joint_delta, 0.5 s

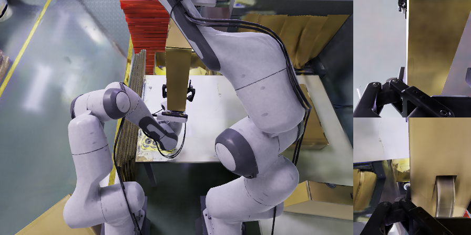R joints 1 5 29 -57 -15 79 28, 532 -24 684, 34 -3 -94, 9 100 1, 72. L joints 14 53 -34 -129 -132 37 52, 505 -27 381, 33 -9 94, -13 -99 -5, 87. Camera -101 16 1100, 50 -3 -87, -2 -100 2

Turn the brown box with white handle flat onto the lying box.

R500500500500500500500460 L499517494511484479501500
